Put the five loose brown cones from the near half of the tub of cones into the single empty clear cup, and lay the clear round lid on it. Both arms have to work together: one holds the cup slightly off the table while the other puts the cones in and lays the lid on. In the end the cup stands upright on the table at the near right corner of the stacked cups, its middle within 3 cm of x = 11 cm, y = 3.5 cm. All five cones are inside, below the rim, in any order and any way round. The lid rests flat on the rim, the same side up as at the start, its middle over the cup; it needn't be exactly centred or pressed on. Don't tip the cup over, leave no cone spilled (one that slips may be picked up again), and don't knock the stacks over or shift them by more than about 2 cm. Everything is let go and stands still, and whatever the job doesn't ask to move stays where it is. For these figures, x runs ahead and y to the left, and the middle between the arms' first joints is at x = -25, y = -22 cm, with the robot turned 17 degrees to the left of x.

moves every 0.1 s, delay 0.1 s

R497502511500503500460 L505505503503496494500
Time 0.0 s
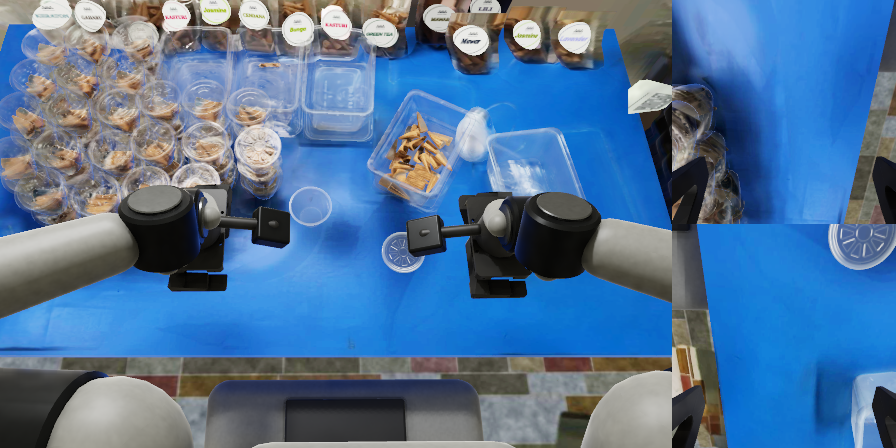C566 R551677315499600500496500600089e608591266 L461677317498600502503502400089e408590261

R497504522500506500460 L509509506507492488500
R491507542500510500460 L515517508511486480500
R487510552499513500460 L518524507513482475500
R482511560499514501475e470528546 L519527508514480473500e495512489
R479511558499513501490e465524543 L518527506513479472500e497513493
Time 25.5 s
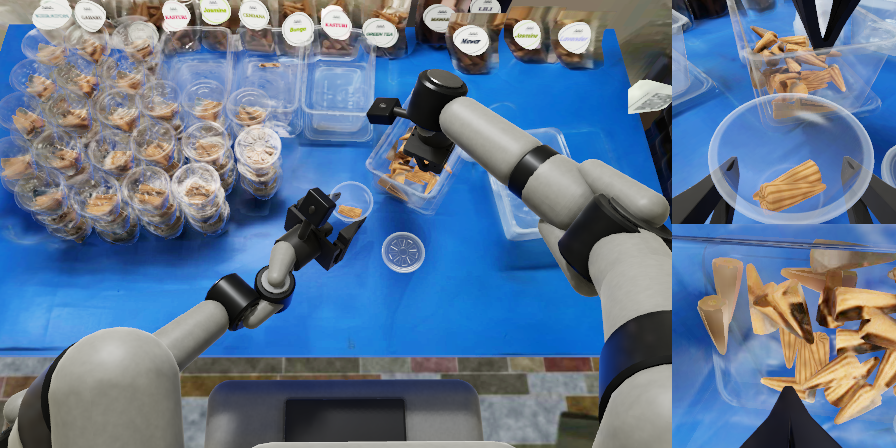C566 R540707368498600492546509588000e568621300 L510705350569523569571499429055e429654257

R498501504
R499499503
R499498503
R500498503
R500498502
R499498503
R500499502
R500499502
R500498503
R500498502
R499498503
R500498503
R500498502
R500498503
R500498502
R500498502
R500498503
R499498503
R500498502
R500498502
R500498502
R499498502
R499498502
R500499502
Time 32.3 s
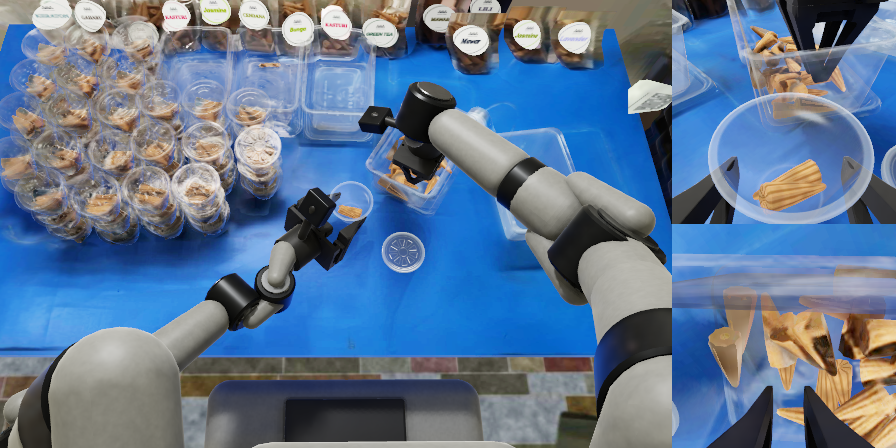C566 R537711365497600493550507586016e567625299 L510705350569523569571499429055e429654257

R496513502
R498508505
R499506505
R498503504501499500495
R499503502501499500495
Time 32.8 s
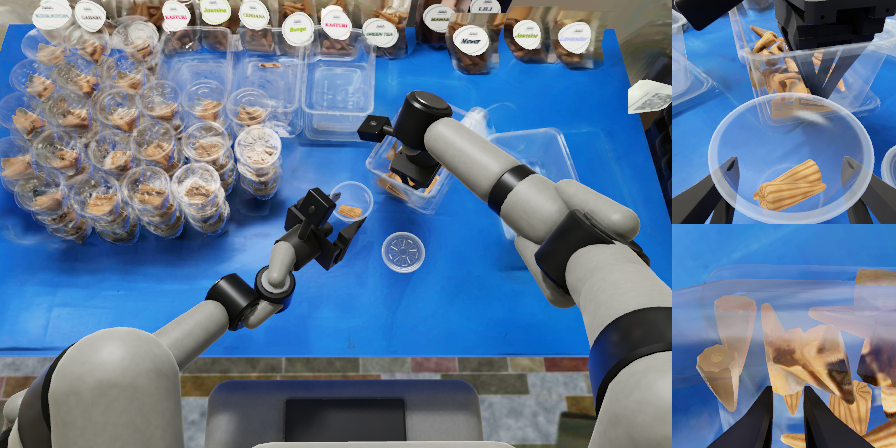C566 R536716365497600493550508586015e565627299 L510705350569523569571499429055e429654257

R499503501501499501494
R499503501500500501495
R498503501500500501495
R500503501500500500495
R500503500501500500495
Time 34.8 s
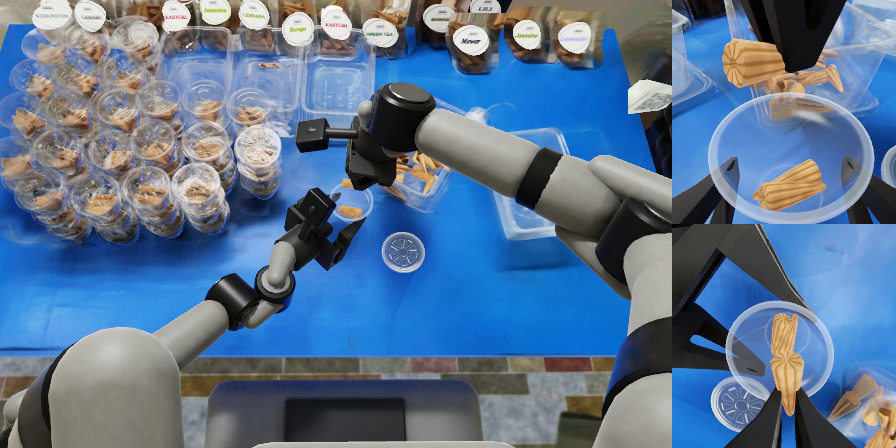C566 R511692351484598487505514599006e575616298 L510705350569523569571499429055e429654257

R492501497500495502500
R495500499
R498500500
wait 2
R498500501
R498500501
hold
R500507501
R501513500
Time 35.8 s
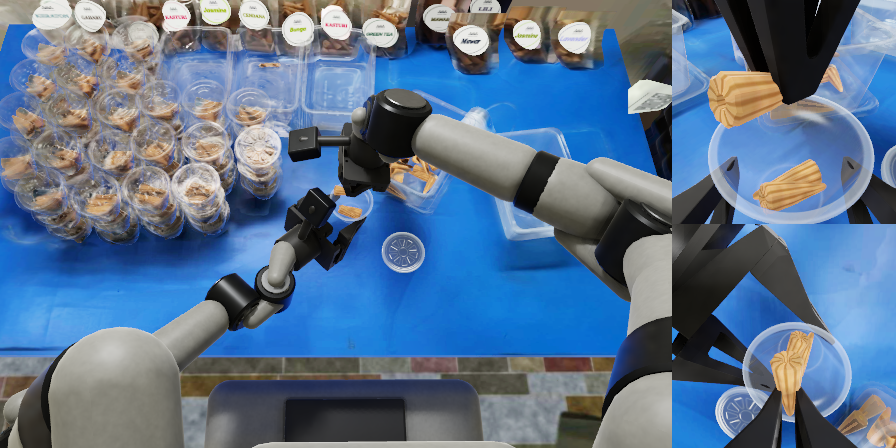C566 R509692349482597486499514599006e575617298 L510705350569523569571499429055e429654257

R503519500
R502521501
R501519502
R501516501
R499510502501500500514
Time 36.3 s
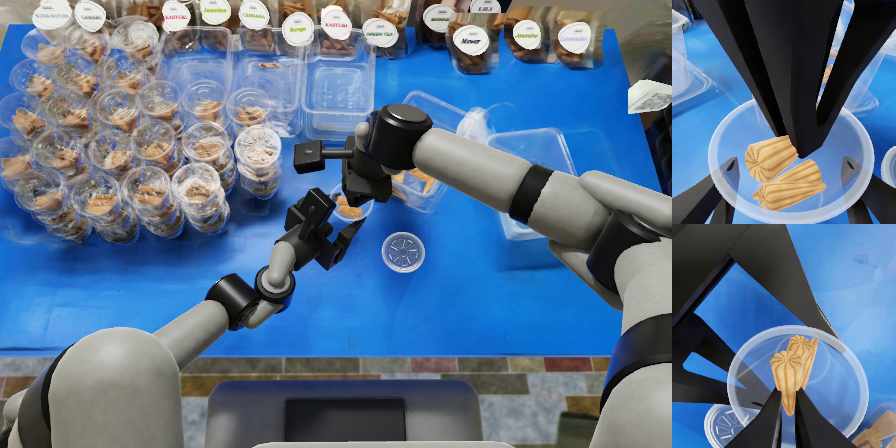C566 R510701348482597485499516599006e574621297 L510705350569523569571499429055e429654257

R499505502501500500508
R498501503501500500505
R499498503
R498487503
R497477503
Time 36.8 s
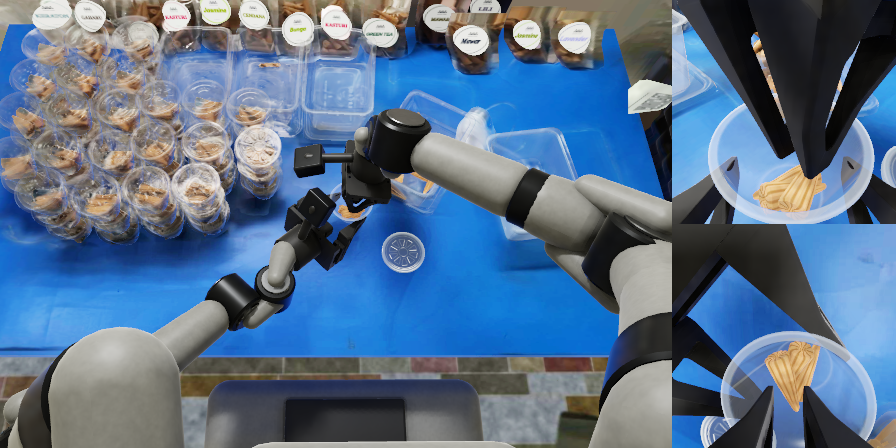C566 R510702348482597484499516599015e574621297 L510705350569523569571499429055e429654257

R511471513504505497495
R528473522505511494495
R546484531506516491495
R552490538508519491495
R556496540509520490495
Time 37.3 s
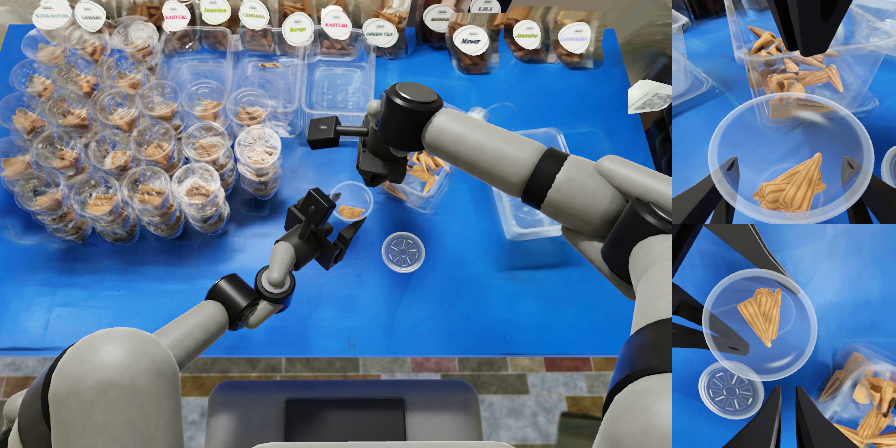C566 R519692355488599492513509599004e576616298 L510705350569523569571499429055e429654257

R558497540508521489500
R545511531506516491500
R532523524506511493500
R507532510503504498500
R498536502
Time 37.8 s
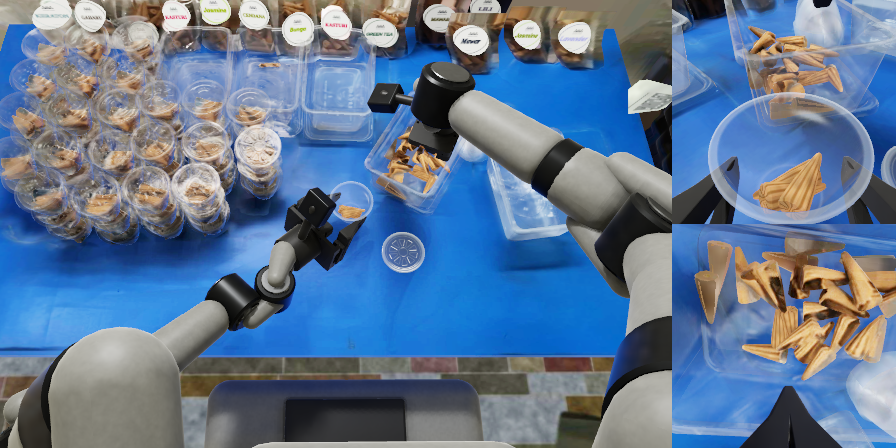C566 R542698370503600504540495592000e575617298 L510705350569523569571499429055e429654257

R497525502
R498517503
R498506504
R499500505
R500498505
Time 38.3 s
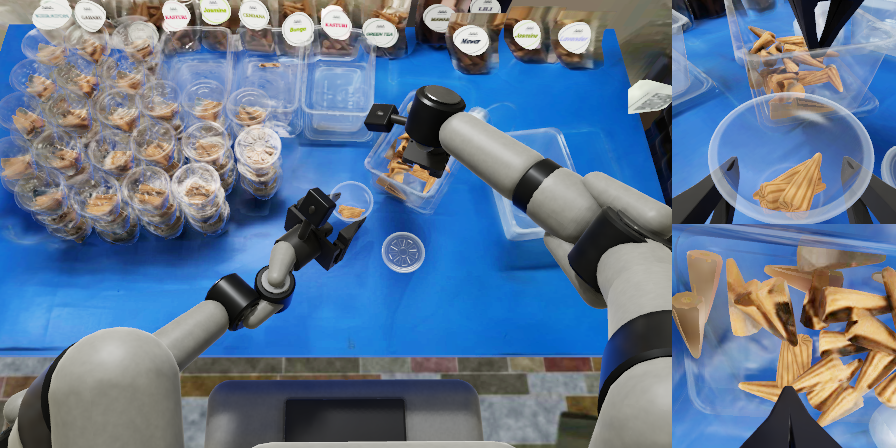C566 R541708370502600503540496592000e571623298 L510705350569523569571499429055e429654257

R500498505
R500498505
R500498505
R500498505
R500499503
R501499502
R501499502
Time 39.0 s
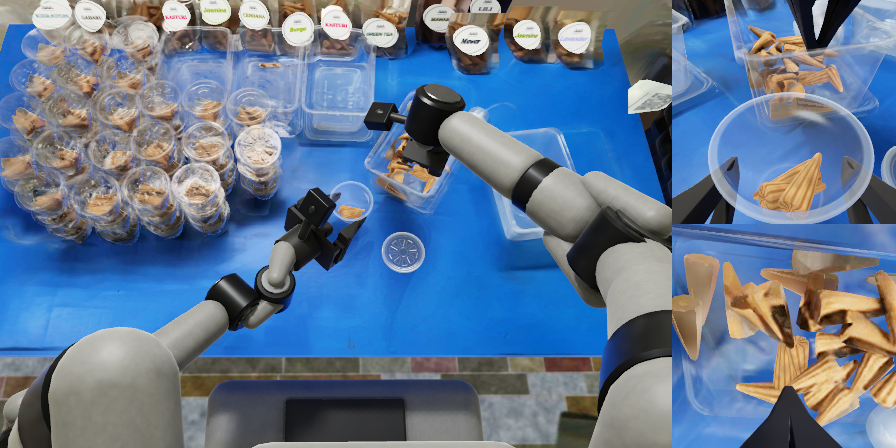C566 R541708370502600504540495592000e571624298 L510705350569523569571499429055e429654257

hold
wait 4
R499508505502500499500
R498516508503500499500
R497519504
R497517500
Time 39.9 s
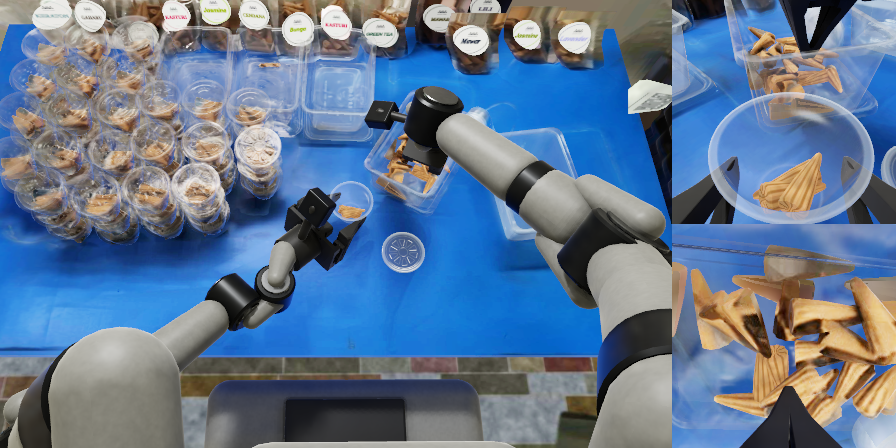C566 R541710374503600509540491591000e569625298 L510705350569523569571499429055e429654257

R499519493
R500522489497500500500
R500522485495500500500
R500522481493500501500
R499522478491500502508
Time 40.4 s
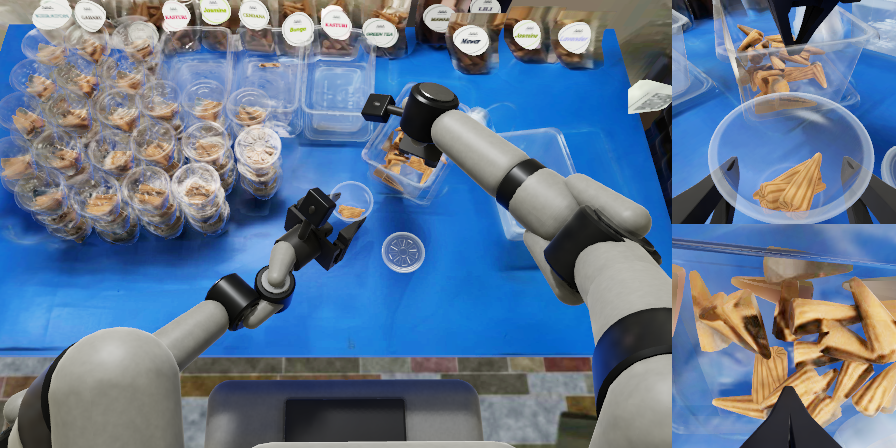C566 R540710378504599512540488591000e567626299 L510705350569523569571499429055e429654257

R498522476489500503508
R499514477490501503510
R500507479492501502506
R494505478489500504500
R495500484489500504500
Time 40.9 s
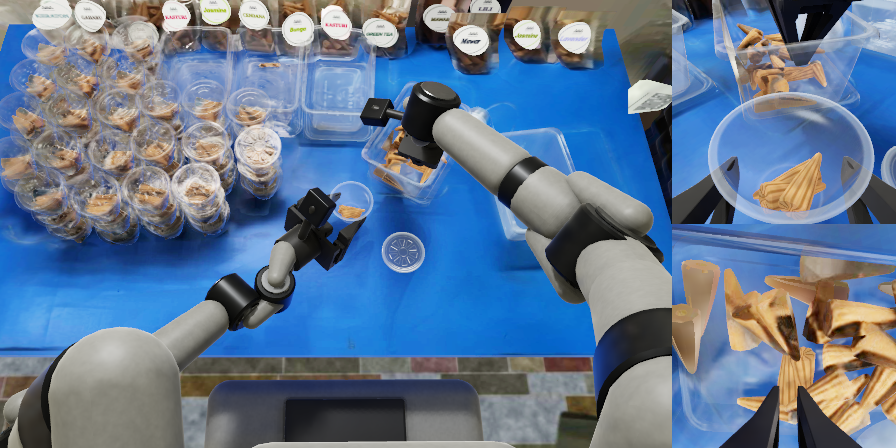C566 R539711373500600503539498592009e567625299 L510705350569523569571499429055e429654257

R498494495494501502516
R498495499498500501516
R497499498498500500510
R497500497
R497500497
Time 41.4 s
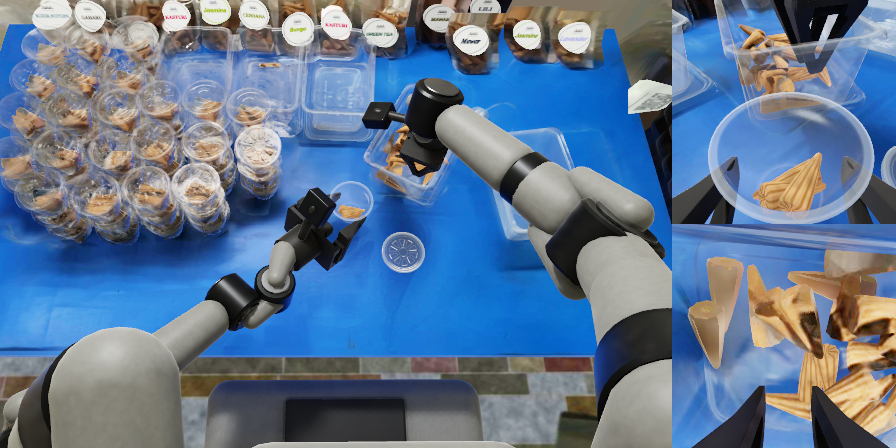C566 R539711370498600496540505591024e566623300 L510705350569523569571499429055e429654257

R498499498
R499500498
R499500498
R499500497
R499499497
R500500498
R499500498
R500499498
R500500497
R500500497
R500500497
R499500498
R499500498
R500500497
R500500497
R501500498
R500500498
R499500497
R500500497
R500500498
R500500498
R500500497
R495504498501500500495
R490509499503500499495
R490515497502500499492
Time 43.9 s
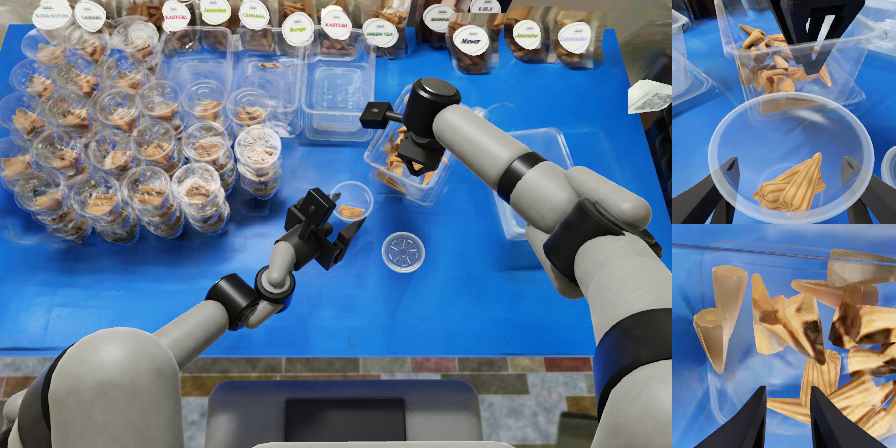C566 R538711371498600497540504592021e565624300 L510705350569523569571499429055e429654257

R491518493500500499494
R498514494
R502511495
R504508494
R505509490
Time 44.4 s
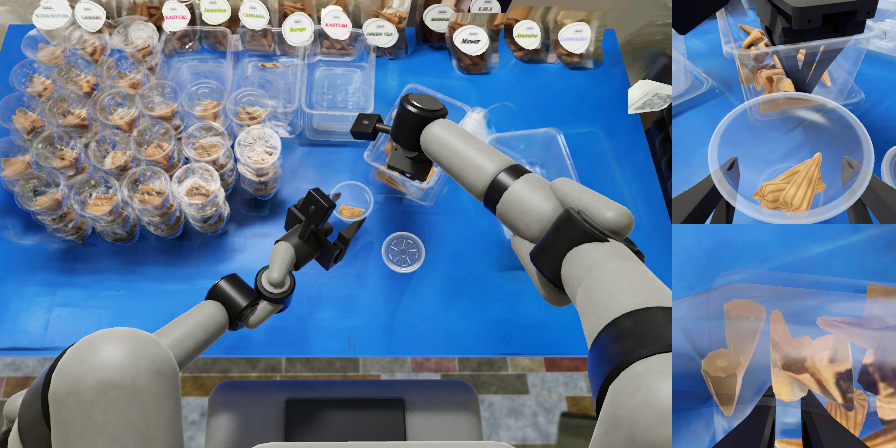C566 R535716370499600499539501592013e564627299 L510705350569523569571499429055e429654257

R505509486
R506509484
R508509483496501499500
R508508483496501499500
R508504485497502499500
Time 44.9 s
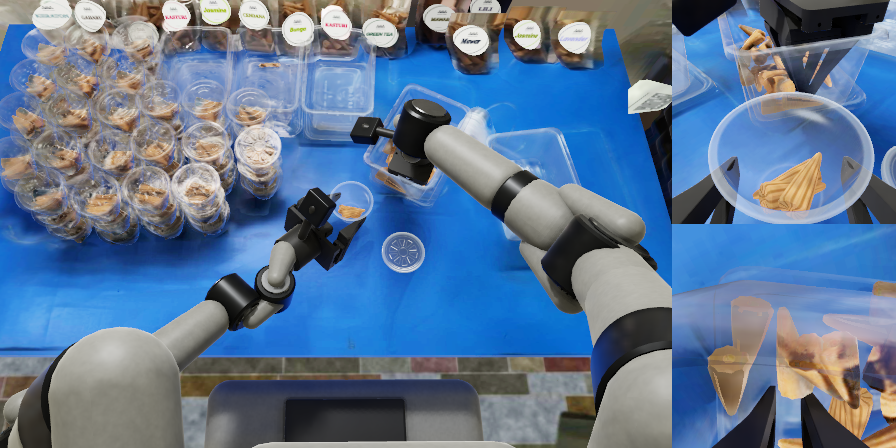C566 R535716368498600501538500593013e567628298 L510705350569523569571499429054e429654257

R507501488497502499500
R506492492497501499495
R505484496498501499495
R507480505502500499495
R509481512505499497500
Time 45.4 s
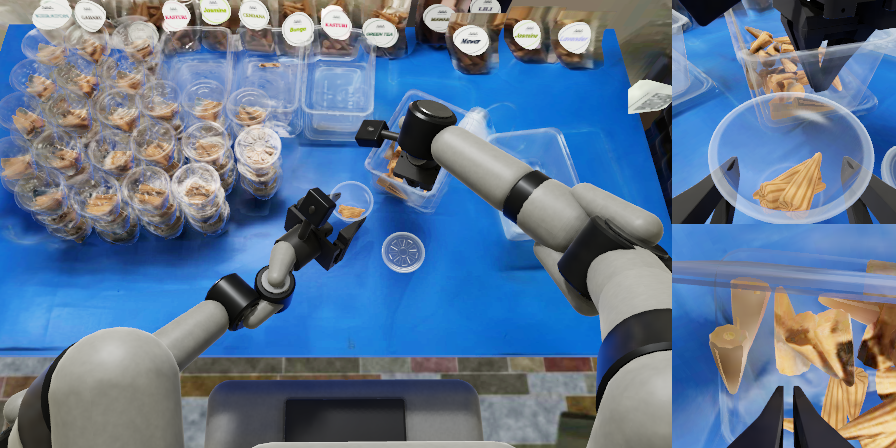C566 R537713366499600500539501592004e570627297 L510705350569523569571499429054e429654257

R511490513505498496500
R511494514506498496500
R508497509504499498500
R505499502
R503500499
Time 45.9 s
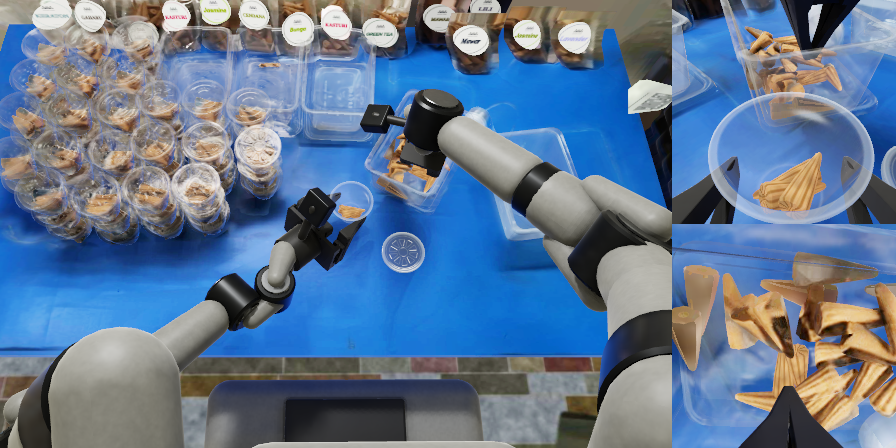C566 R540708371502600507536493593000e572624297 L510705350569523569571499429054e429654257

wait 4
R501502501500500499500
R501504502501500499500
R500505503502500499500
R497505503
R496506503502500499500
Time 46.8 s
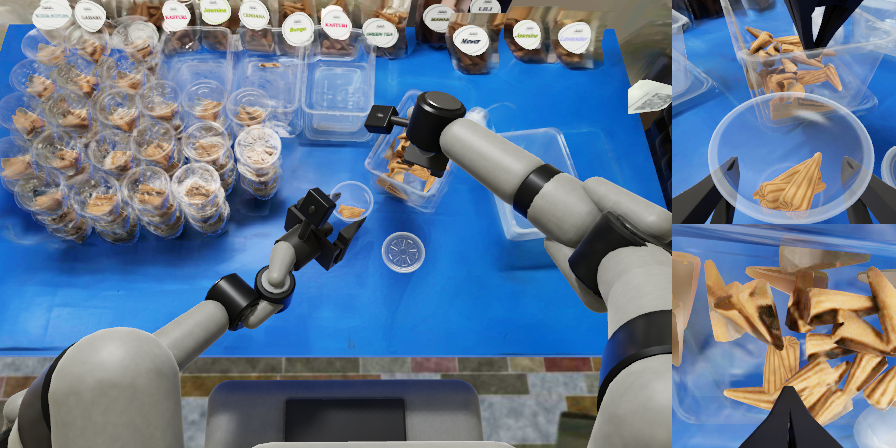C566 R541709372504600509537490593000e572625297 L510705350569523569571499429054e429654257

R497504502
R497504501
R499505501
R500506501
R499506501
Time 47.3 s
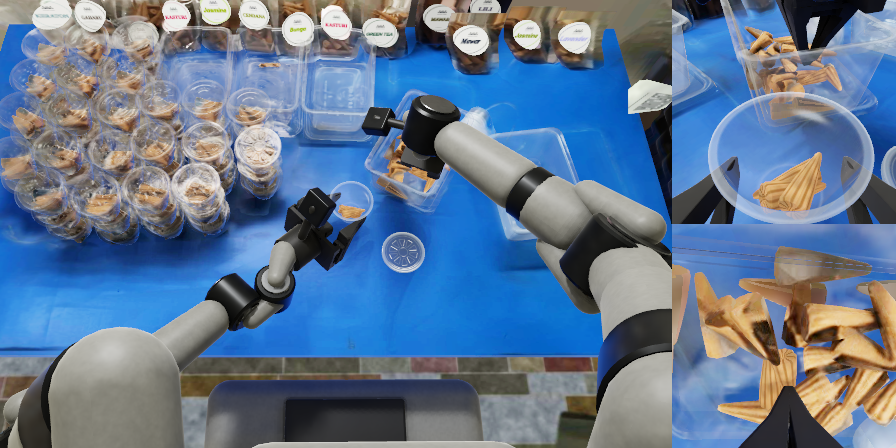C566 R541711373505599511537488592000e570626297 L510705350569523569571499429054e429654257

R498505501
R498505501
R498505501
R499505500
R499505500
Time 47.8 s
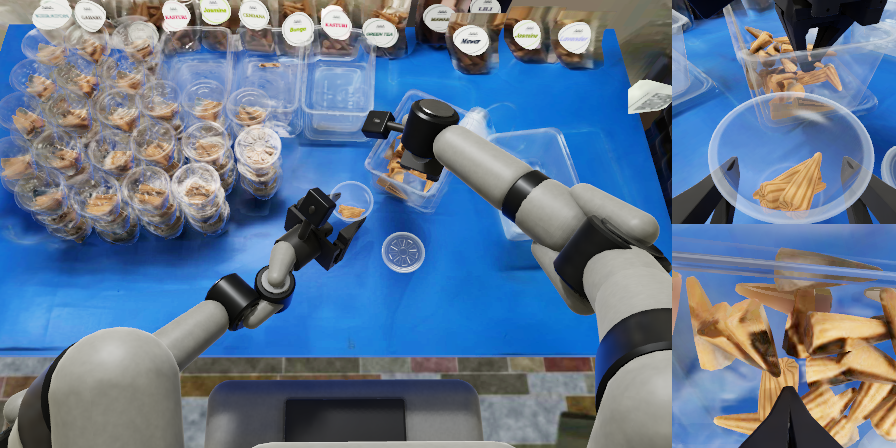C566 R541714373505599511537488592000e569627297 L510705350569523569571499429054e429654257

R498506500
R498507500
R499506498
R500500500
R500500500500500500500
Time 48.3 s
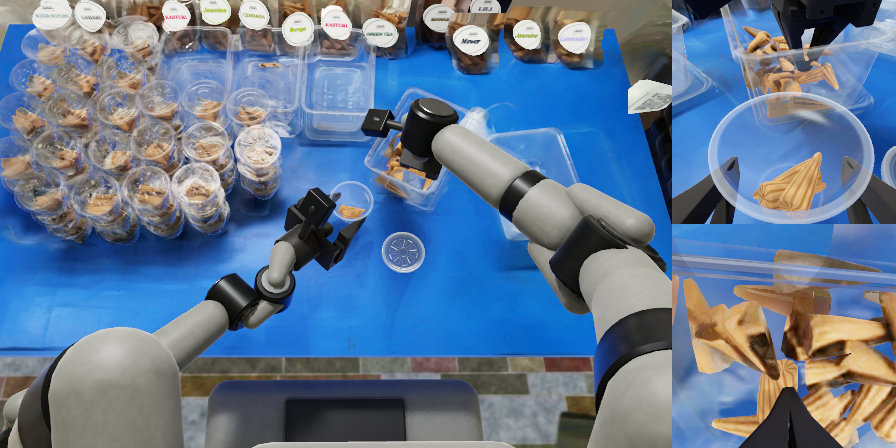C566 R541714374505599512537487592000e568628297 L510705350569523569571499429054e429654257

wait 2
R498502498
R497503497
R497504495500500500507
R496505494499500500507
R497505493499500500509
R498506492499501500507
R497506491499500500505
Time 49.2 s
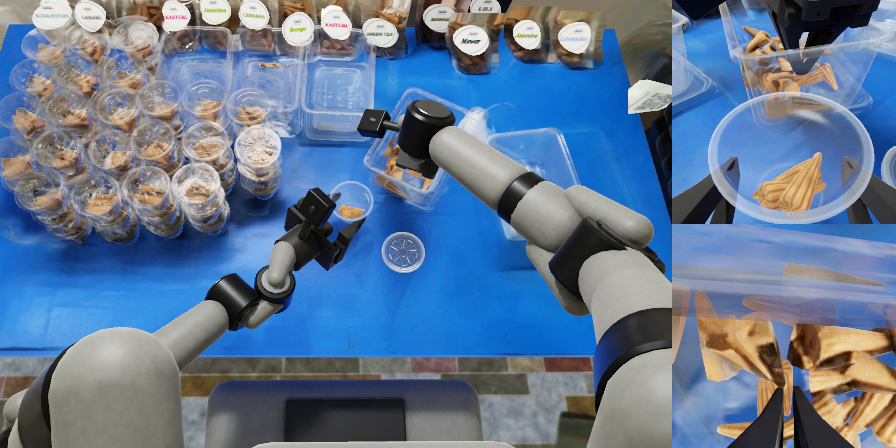C566 R539714374504599513536486592006e568628297 L510705350569523569571499429054e429654257

R497506490
R498506489
R498506489
R500506491
R501507493
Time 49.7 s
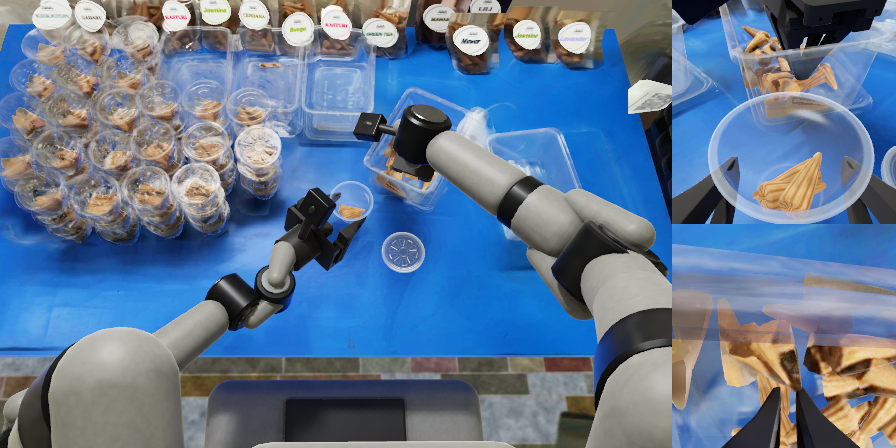C566 R538714372504599514536485592008e569629297 L510705350569523569571499429054e429654257

R501507493
R500507493
R500500500500500500500
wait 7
R500497499497499501500
R500494499495498502500
R500491499492497504518
R500490498490497504518
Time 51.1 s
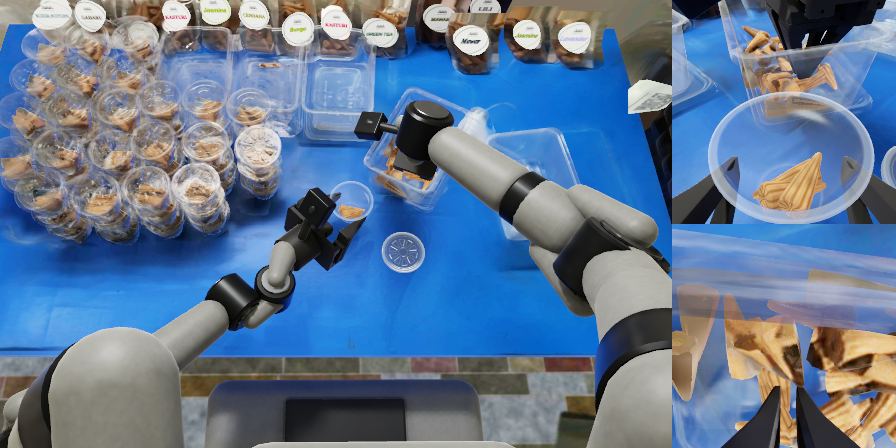C566 R538713372502600510535490593011e569627297 L510705350569523569571499429054e429654257

R502494499493499502512
R500497500
R494499500
R495499500
R495499500
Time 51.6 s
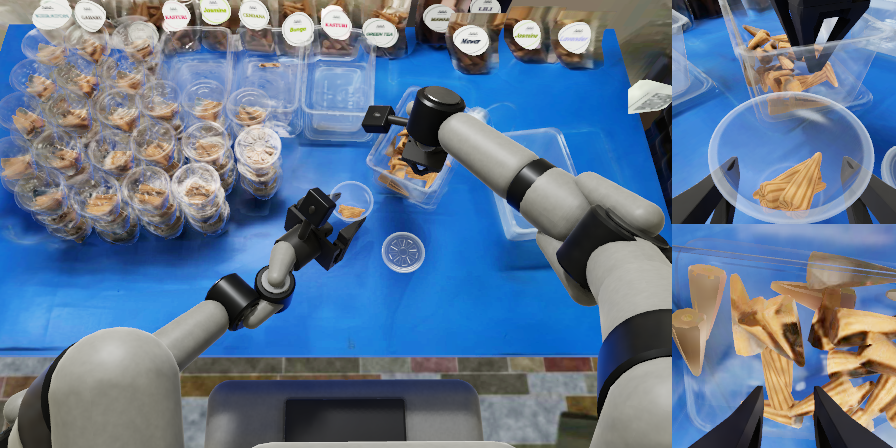C566 R540711372501600503535497594026e569624299 L510705350569523569571499429054e429654257

R496500499
R496500499
R496500499
R497499500
R497499500
R497500500
R497500500
R497499500
R497499500
R497500500
R498500500
R498499500
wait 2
R498505498496496502500
R497510497493492503500
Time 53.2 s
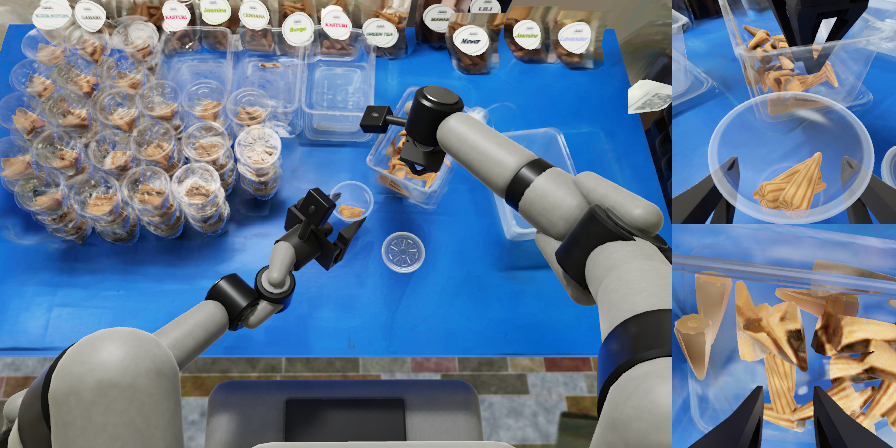C566 R539711371499600501533499594026e568624299 L510705350569523569571499429054e429654257

R500511499495495501500
R499509502
R497506503
R498507502
R500504502501500500495
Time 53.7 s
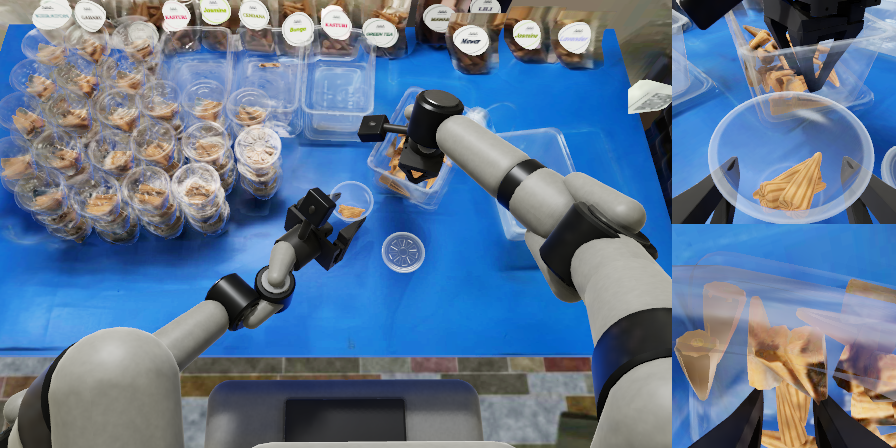C566 R538716370498600495528506596026e565625300 L510705350569523569571499429054e429654257

R500503501500499500495
R500503499500499500492
R500503499500500500492
R500503499500500500492
R500503498500500500494
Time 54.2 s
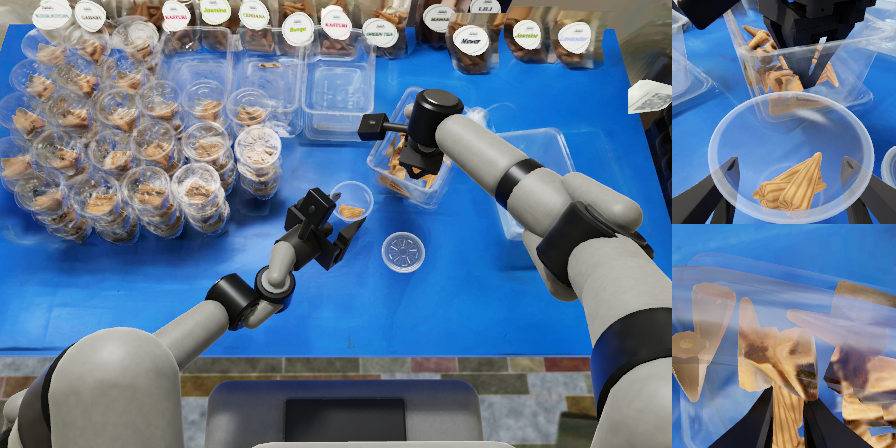C566 R538716371498600496527505596014e564625300 L510705350569523569571499429054e429654257

R500503498500500500495
R500502498499500500495
R500502499499500500495
R501489499500501500506
R501477498
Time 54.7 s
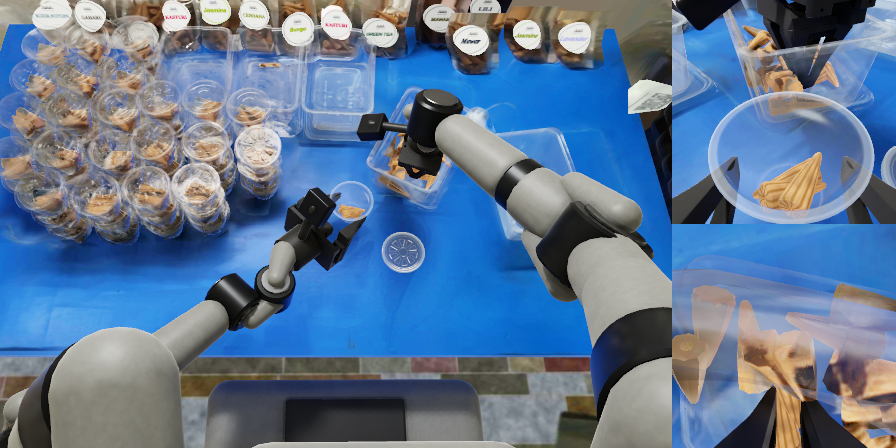C566 R538716371498600496527505596012e565624300 L510705350569523569571499429054e429654257

R501460500
R506450503
R501449498501499500500
R494453493500497501500
R477474480499493504500
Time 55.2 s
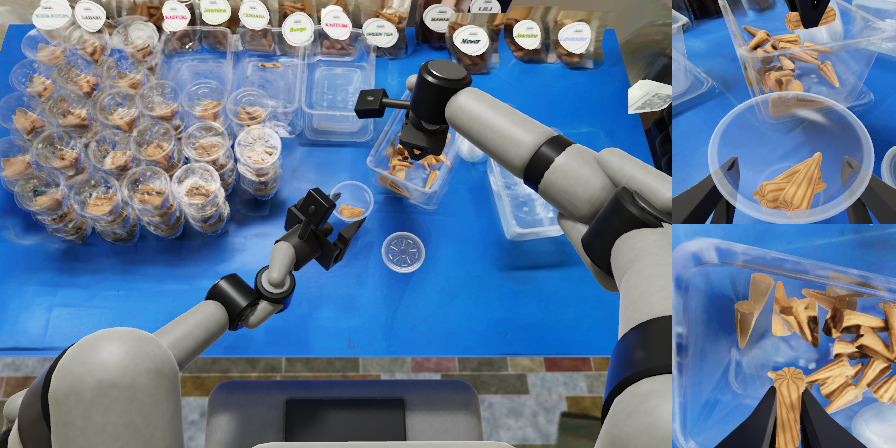C566 R535696369496600496525505597012e573616299 L510705350569523569571499429054e429654257

R463492470498490507500
R456504464497488507500
R459506465498489507500
R467503473499491506500
R472502478499492505500
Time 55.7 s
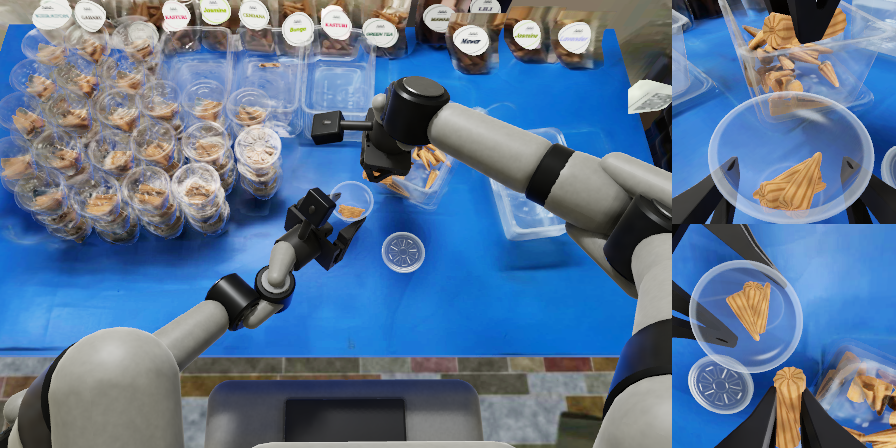C566 R516692354486598490506511599012e576615297 L510705350569523569571499429054e429654257

R481503485499495503500
R484502488500496503500
R492501495
R496501497
hold
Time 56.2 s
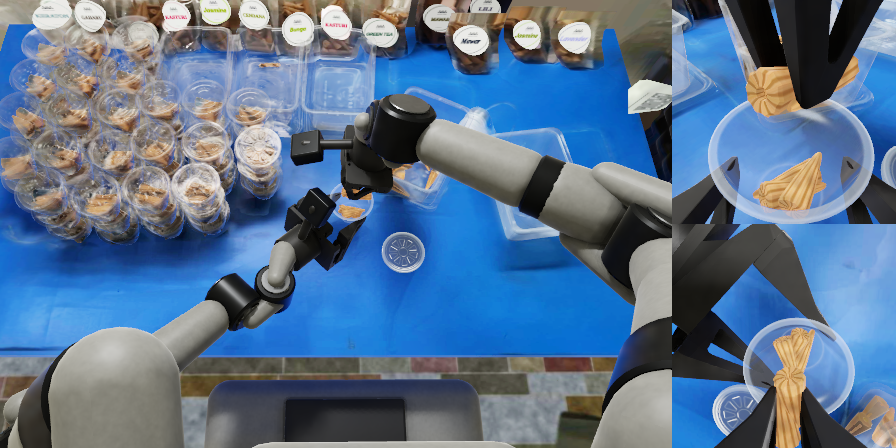C566 R510693348482598488499512599012e576617297 L510705350569523569571499429054e429654257

hold
R497509501
R494518501
R492522500
R492521501
R495512502501499500514
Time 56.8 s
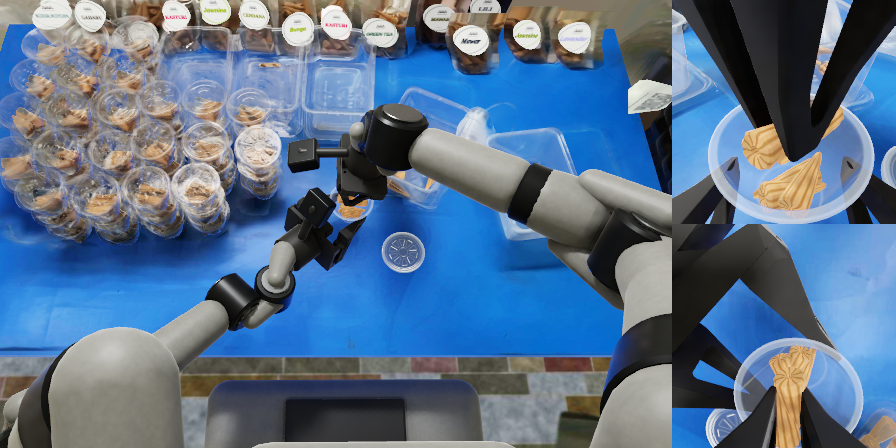C566 R508699348482597487499513599012e574620297 L510705350569523569571499429054e429654257

R498506501501499500508
R500501502
R500499503
R503488502
R506478501
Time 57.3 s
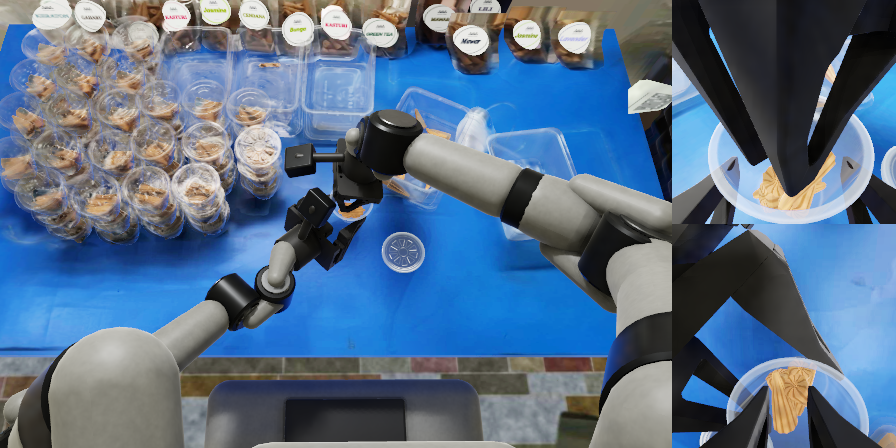C566 R506701348481597487498513599020e574622296 L510705350569523569571499429054e429654257

R516475495504512502540
R530482488506524504540
R539496481507531505540
R541506476506533505533
R537512473506532506521
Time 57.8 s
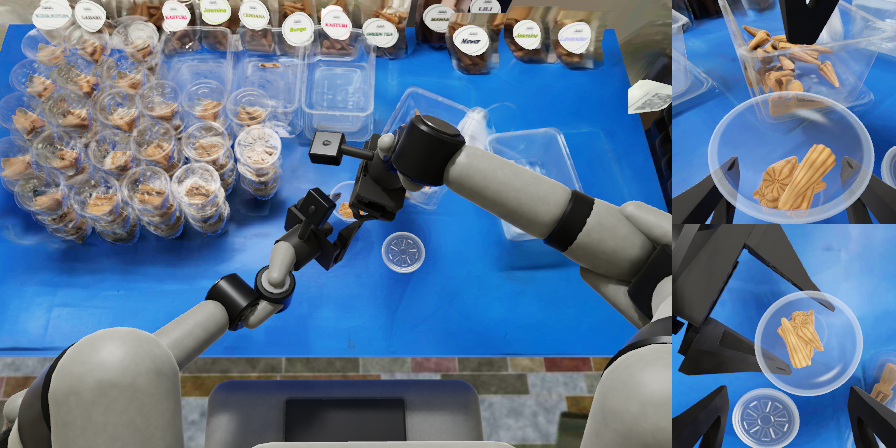C566 R515690344472596505528503596069e586628287 L510705350569523569571499429054e429654257

R534514471506532507509
R531521471504529506500
R526525471503526506500
R521526477503522505500
R517523483504519504500
